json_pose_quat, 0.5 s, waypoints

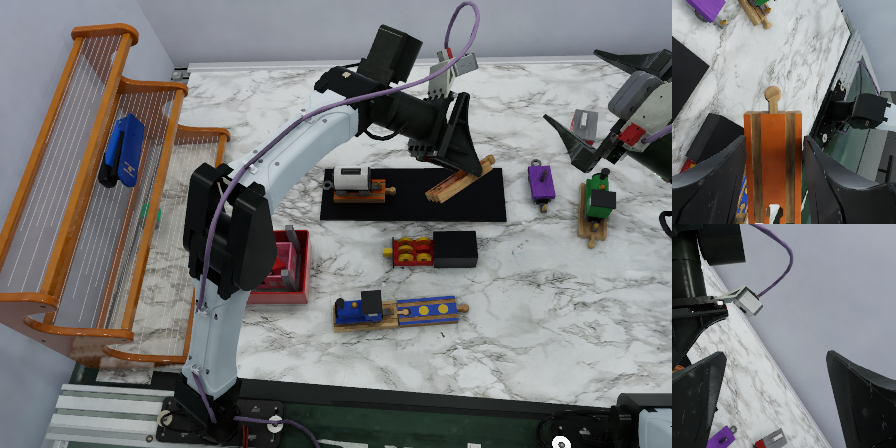R 330 -180 379, 66 74 9, 53 -55 64, 83. L 361 -77 188, -4 -86 -50, -56 -40 73, 44. Camera -128 5 865, 49 14 -86, 8 -99 -12
{"right": {"position": [0.330, -0.180, 0.379], "rotation": [0.052, -0.482, -0.470, -0.737], "gripper": 0.083}, "left": {"position": [0.361, -0.077, 0.188], "rotation": [0.482, 0.826, -0.263, 0.128], "gripper": 0.044}}

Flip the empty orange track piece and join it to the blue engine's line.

{"right": {"position": [0.216, -0.143, 0.306], "rotation": [-0.055, -0.155, -0.613, -0.773], "gripper": 0.085}, "left": {"position": [0.299, -0.093, 0.307], "rotation": [0.617, 0.781, 0.011, -0.092], "gripper": 0.000}}
